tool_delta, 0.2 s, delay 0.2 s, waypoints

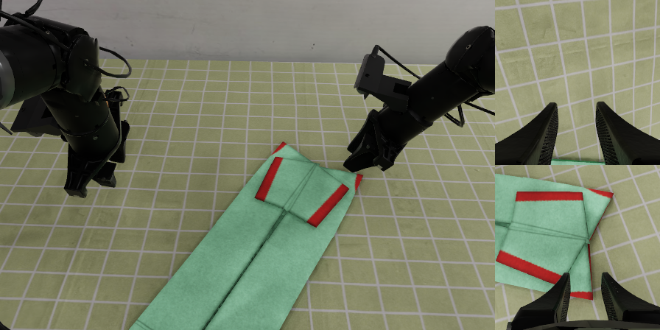R 172 460 463, -49 86 14, 32 3 95, 32. L -186 413 389, -3 97 26, 17 -25 95, 32. Camera 514, 0 72 69, 100 -1 0

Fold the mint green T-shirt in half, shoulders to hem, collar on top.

R492500510499499501501 L499500500500500500501
